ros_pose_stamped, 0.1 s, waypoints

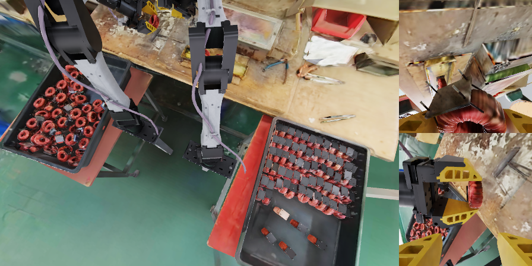R 391 167 230, -3 78 -62, 53 -51 -67, 46. L 390 248 157, 45 -55 -70, 89 26 37, 49. Camera -77 -168 654, 23 12 -96, 41 -91 -1
right_pose: {position: {x: 0.3906, y: 0.1669, z: 0.2302}, orientation: {x: -0.863, y: -0.257, z: -0.106, w: 0.422}}
right_gripper: {position: 0.0462}
left_pose: {position: {x: 0.3905, y: 0.2478, z: 0.1573}, orientation: {x: 0.605, y: 0.696, z: -0.064, w: 0.382}}
left_gripper: {position: 0.0486}

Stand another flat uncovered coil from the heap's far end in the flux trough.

right_pose: {position: {x: 0.3906, y: 0.1669, z: 0.2302}, orientation: {x: -0.862, y: -0.256, z: -0.105, w: 0.424}}
right_gripper: {position: 0.0457}
left_pose: {position: {x: 0.3900, y: 0.2290, z: 0.1889}, orientation: {x: 0.578, y: 0.695, z: -0.080, w: 0.419}}
left_gripper: {position: 0.0048}
